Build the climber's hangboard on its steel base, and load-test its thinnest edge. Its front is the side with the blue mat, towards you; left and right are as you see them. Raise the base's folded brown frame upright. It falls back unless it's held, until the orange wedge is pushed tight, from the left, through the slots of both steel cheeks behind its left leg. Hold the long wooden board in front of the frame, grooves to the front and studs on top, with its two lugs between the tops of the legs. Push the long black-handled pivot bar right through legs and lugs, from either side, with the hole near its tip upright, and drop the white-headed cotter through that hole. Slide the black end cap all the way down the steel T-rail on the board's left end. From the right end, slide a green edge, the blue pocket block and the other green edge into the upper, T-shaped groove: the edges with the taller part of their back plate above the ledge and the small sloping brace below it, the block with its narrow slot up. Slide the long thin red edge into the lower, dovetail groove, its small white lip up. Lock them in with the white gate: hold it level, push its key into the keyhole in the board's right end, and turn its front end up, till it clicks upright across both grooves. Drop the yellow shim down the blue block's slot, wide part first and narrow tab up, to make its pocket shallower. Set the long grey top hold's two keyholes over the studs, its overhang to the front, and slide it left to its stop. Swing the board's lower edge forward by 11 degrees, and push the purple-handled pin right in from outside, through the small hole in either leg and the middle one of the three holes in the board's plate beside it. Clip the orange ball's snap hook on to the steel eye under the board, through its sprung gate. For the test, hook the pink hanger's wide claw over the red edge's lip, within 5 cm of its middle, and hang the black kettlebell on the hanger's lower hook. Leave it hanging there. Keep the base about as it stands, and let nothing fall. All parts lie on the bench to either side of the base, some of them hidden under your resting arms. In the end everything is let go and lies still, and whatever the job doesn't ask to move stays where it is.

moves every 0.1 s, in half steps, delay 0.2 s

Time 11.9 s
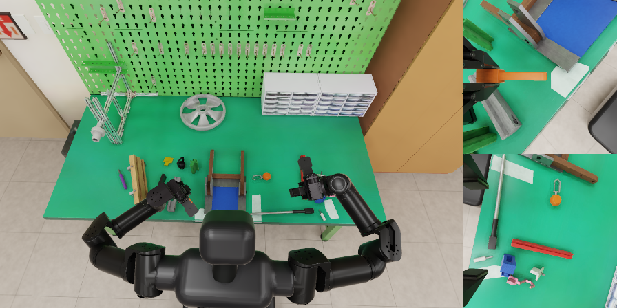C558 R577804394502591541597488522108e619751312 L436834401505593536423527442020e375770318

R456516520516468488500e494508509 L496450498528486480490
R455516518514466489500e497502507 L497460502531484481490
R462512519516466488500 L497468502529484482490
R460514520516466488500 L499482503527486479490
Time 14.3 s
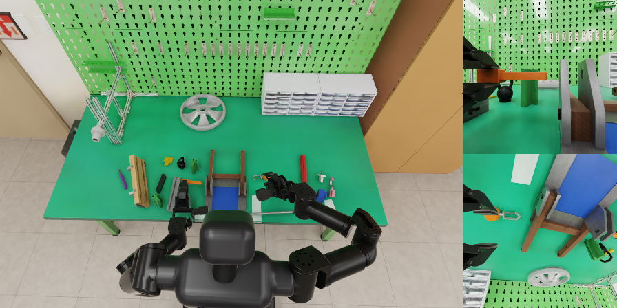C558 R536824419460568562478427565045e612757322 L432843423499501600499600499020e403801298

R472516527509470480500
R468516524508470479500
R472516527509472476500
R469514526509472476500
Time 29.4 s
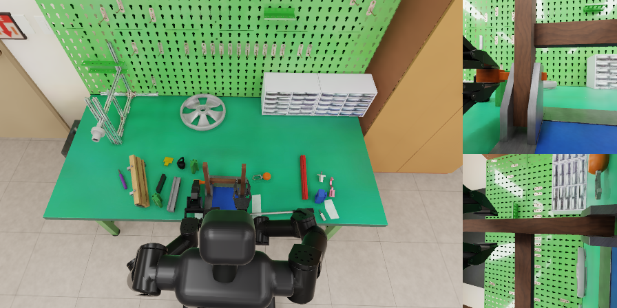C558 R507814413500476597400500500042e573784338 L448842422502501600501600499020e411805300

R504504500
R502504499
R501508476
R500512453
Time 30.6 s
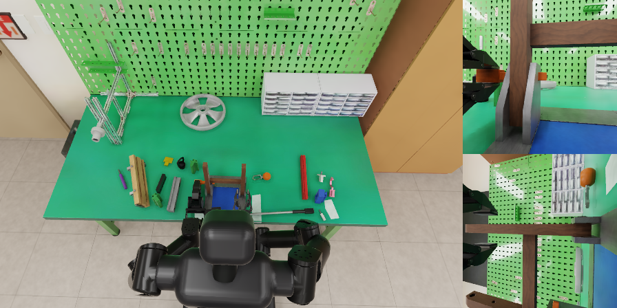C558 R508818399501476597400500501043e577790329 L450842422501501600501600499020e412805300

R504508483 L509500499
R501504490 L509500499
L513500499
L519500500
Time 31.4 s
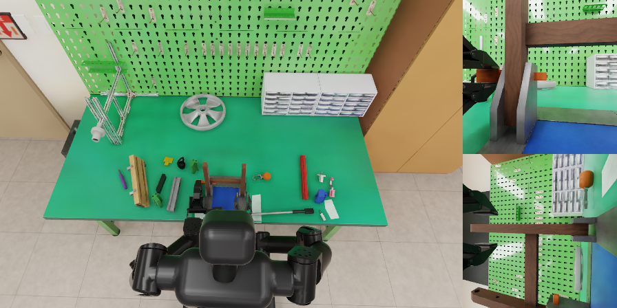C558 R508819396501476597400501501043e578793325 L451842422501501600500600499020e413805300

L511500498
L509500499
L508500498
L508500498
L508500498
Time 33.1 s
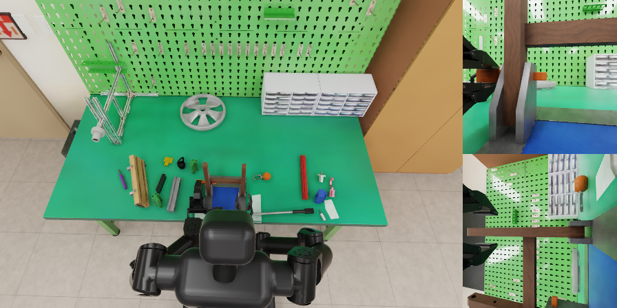C558 R511820396505482598400497505043e580793323 L451842422501501600500600499020e413805300

R556516496477520524500e523510458 L496502470500500500516
R557522493474520523500 L487504440499498503505
R555520494474520523500 L483508423
R556516496477520524500 L485506422
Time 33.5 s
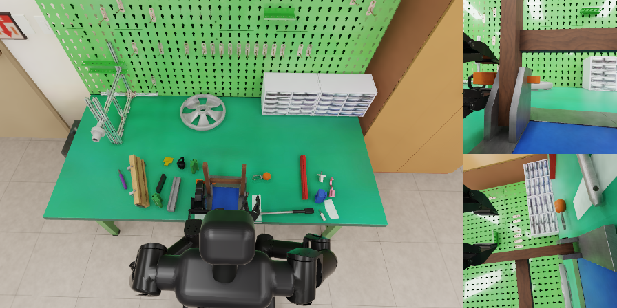C558 R522823396520501598404482519043e585794317 L454841419503500600502600500039e413805298

R555514497477518524500e525498468 L460490454495492484500
R556516496477518524500e526498465 L437476485491488470500
R557518493475520525500 L422458506493484466500
R555516494474520523500 L422460506492484465500
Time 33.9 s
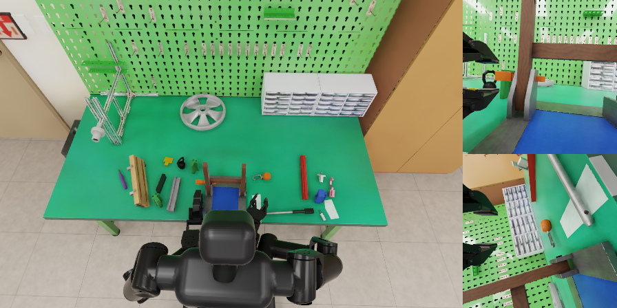C558 R534827395531525592412470538043e590792313 L450840407500504600513599496039e407804287

R555512497476518522500 L422462503492486465505
R553512498477518524500e526488482 L420460504492486465505
R554512500479518523500e525488480 L420460504491484466506
R553514495477520524500 L422458503491484466500
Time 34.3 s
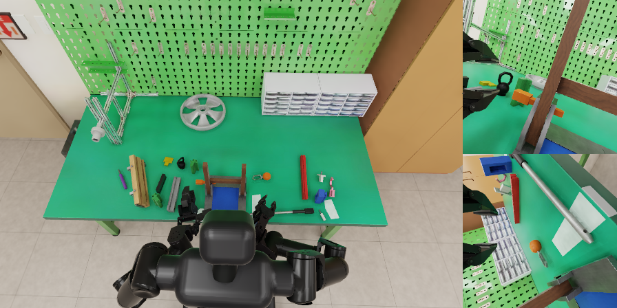C558 R545831394536547580424465555043e595790310 L437832408493512599540591492043e403801281

R556514496476520522500 L422460503493484466500
R556510499478518521500 L422462503493486466500
R557508500478518521500 L424470502492486465500
R555508501479520523500 L422472503492484465500
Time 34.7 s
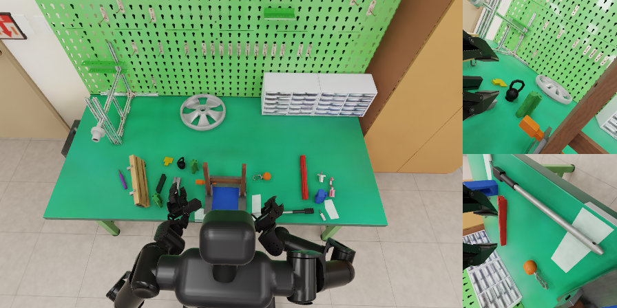C558 R554835393537565567436465569043e600786308 L427826409489519598560579491046e401800277

R554506504479520523500 L422478503491484466505
R555506501479518523500 L422480503491484466505
R556504503480518521505 L421486502492484465500
R558506502479520520505 L421490502492484465500
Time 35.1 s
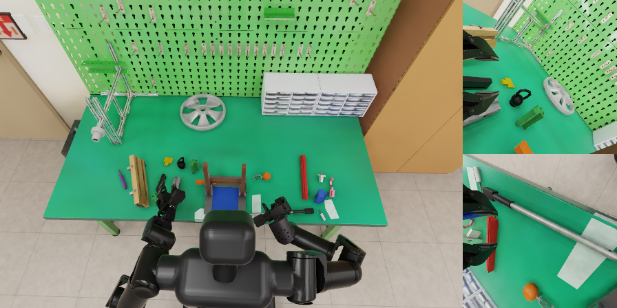C558 R564839391532581548452470582043e606781307 L415821409488529595580559492049e403800274

R558508502478520521500 L419496503491484466500e507506512
R557508505478518521500 L422498506492484465500e504506521
R560506506478518521500 L422502506491484466500
R560508506478520521500 L422508503491484466500
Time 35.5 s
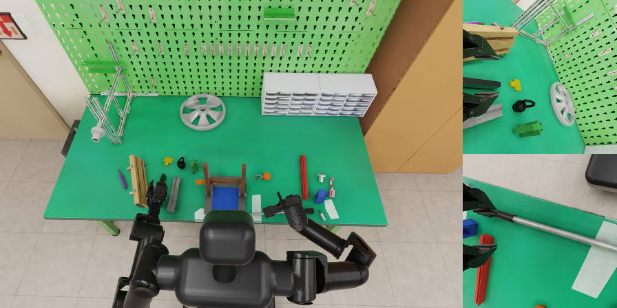C558 R574842390522593529468479592048e610775307 L403820410489539592593535496051e406802275

R561508504479522520500 L422508503492484465500
R559508504479520520500 L422514503491484463500
R559510504478520521500 L422516503491484463500
R559510504476520522500 L424514502491484463500e481496542
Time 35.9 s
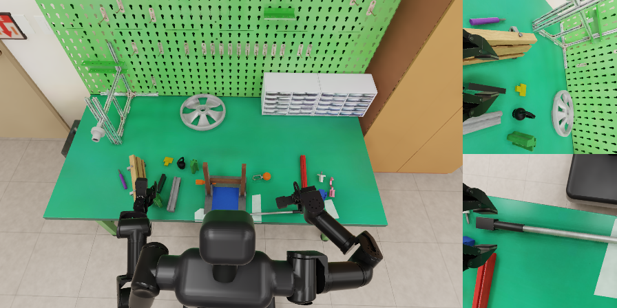C558 R584845390510599510483492598048e613770307 L390823410493547588599510503051e408804280

R536504506487512513500 L428512502492484468500e475492539
R513498506498506504500 L433508501491486475500
R497498502 L447508502494490478500
L466502502497494488500
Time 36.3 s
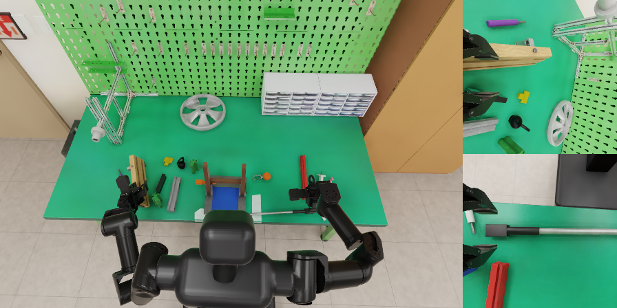C558 R593847390499600498493502600048e613769309 L378827411498555584598483513051e406803289

L471502499498494489500
L473504498497494488500
L470504497496494490500
L474500500496496490500
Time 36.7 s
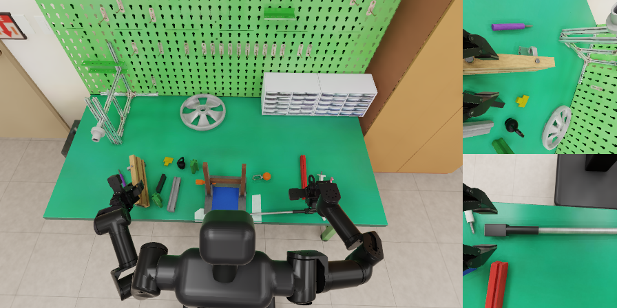C558 R593847390498600498493502600048e613769309 L374828412500556583595475516051e405803293

L476502499496496490500e479490508
L474502500499496491500e480490505
L472504496498496492500
L481502495498496492500
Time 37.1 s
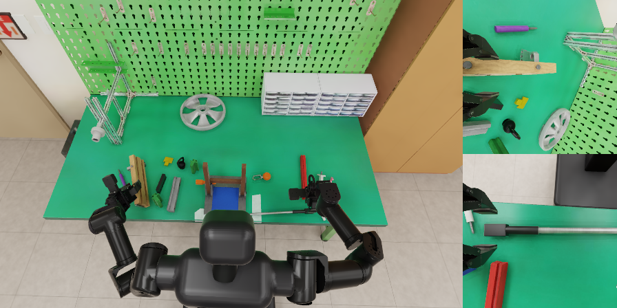C558 R593846390498600497494502600048e613769309 L371828412503557582593469519051e403802296

L485496498
L490498499
L493500497
L492500495
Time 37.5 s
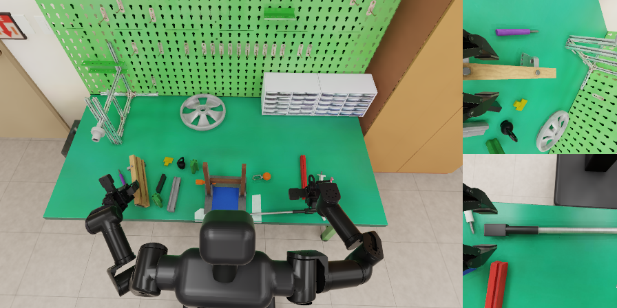C558 R593846390498600497494502600048e613769309 L368829412504558582592465520051e402801297

L492498495
L493498497
L496500498
hold
hold
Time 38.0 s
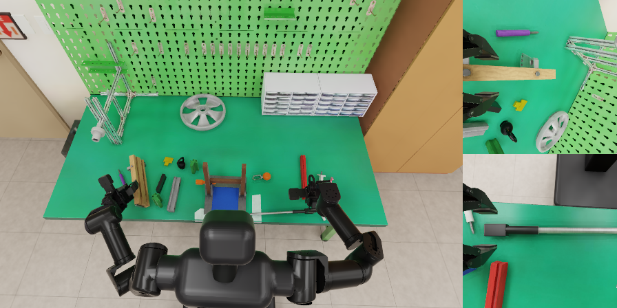C558 R593846390498600497494502600048e613769309 L368829412503558582591465521051e401801297

L495518522
L492534545
L500534547
L504526540
L503522536
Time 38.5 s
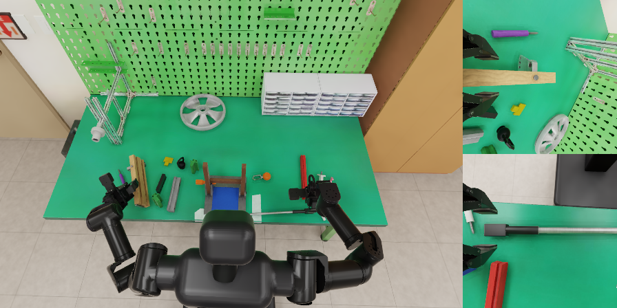C558 R593846390498600497494502600048e613769309 L366833416503558581591466521051e401800300

L504520533
L504510518502500499463
L504502507502500499463
L502498503500500500474
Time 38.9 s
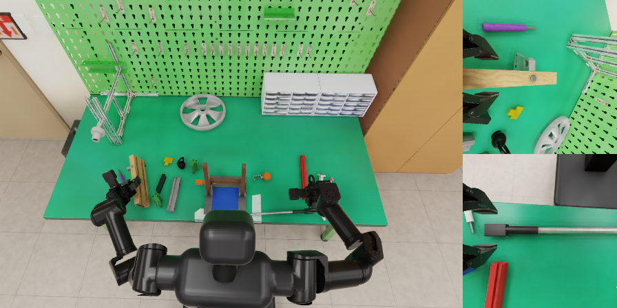C558 R593846390498600497494502600048e613769309 L366838423503558581591465521046e400799305

L501500502500500500488
L501500502500500500488
L501500502500500500488
L502482499
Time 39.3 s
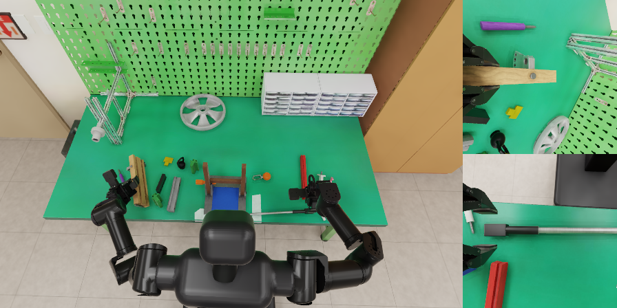C558 R593846390498600497494502600048e613769309 L366837423503558582591465521028e400799305

L501462497
L499434494
L496412493
L493432500506500501490
L491464505
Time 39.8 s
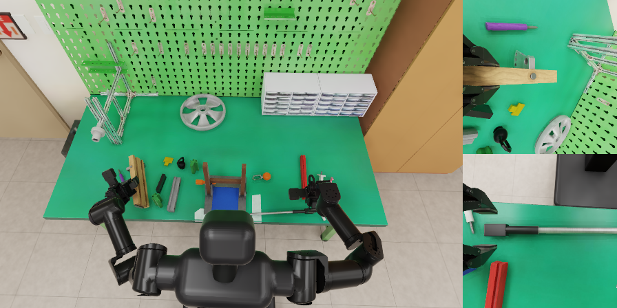C558 R593846390498600497494502600048e613769309 L368832421504560580591465522028e400799305

L499486506
L499486506
L499486506
L498488504
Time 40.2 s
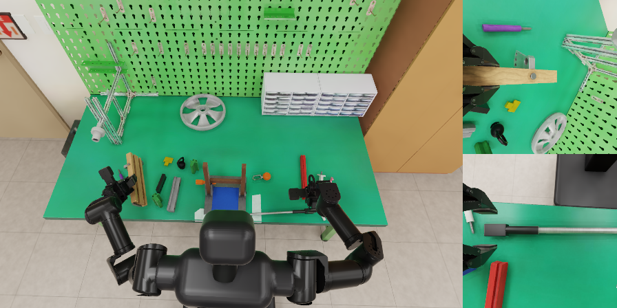C558 R593846390498600497494502600048e613769309 L367827420503559581591465522028e399798306

L498492504
L499494503
hold
hold
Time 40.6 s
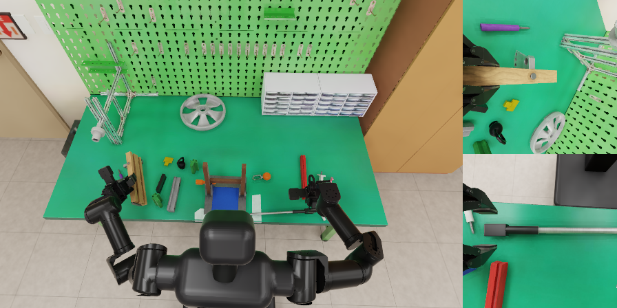C558 R593846390498600497494502600048e613769309 L367826421503558581591465522028e399798306

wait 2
L526474465502512503490
L551448434503522505490
L550450429501524506490
L541466440500520507490
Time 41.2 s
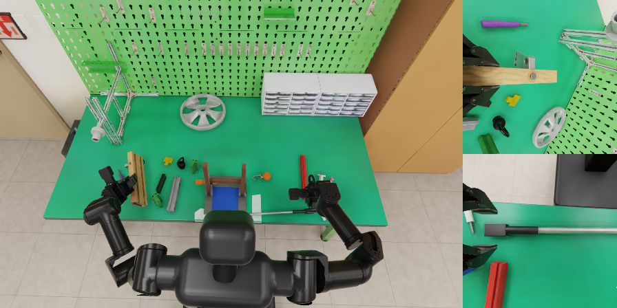C558 R593846390498600497494502600048e613769309 L371822417508557582592465516028e399798303

L540472447499518506490
L529482463499512503490
L533484466500514504490e474484457
L546484460500520504490e466478448
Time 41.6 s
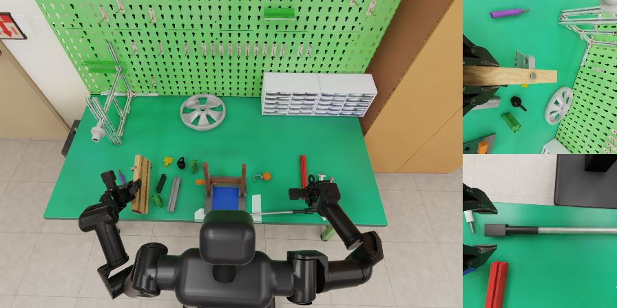C558 R593846390498600497494502600048e613769309 L380813406517557581595468502028e395798293

L551484452500524507490
L529494468499514506490
L537494473500516504490
L549492470500522504490e470472462
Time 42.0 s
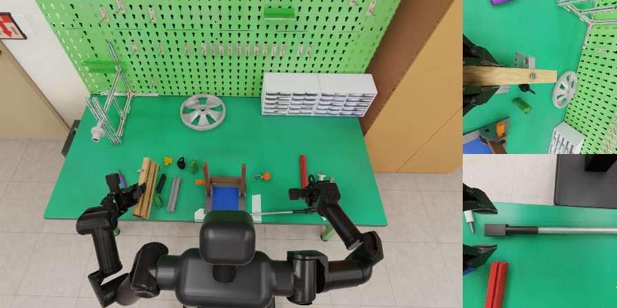C558 R593846390498600497494502600048e613769309 L389809400527556578595471489028e391795285

L558490464501526506490e464466461
L552496463498526508490
L560496461498526508490
L559492466501526506490
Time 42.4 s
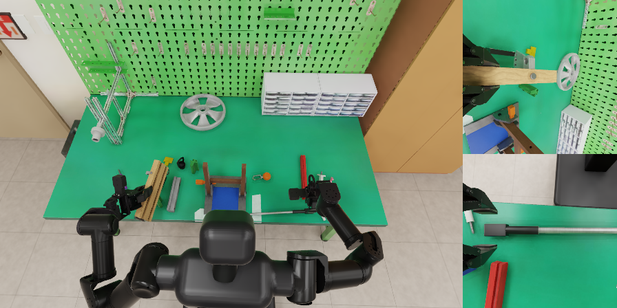C558 R593846390498600497494502600048e613769309 L399806394537556574593474473028e386790279

L560494468500526504490e475468478
L560496468500526507490e471466483
L556496468500524507490
L559494473500526507490
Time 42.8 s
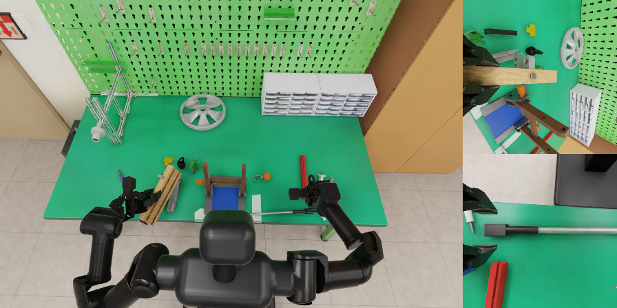C558 R593846390498600497494502600048e613769309 L412803388548557567587479456028e381785275

L564492477501528506490
L555492483500526504490
L555494487500526504490
L561492493502528508490
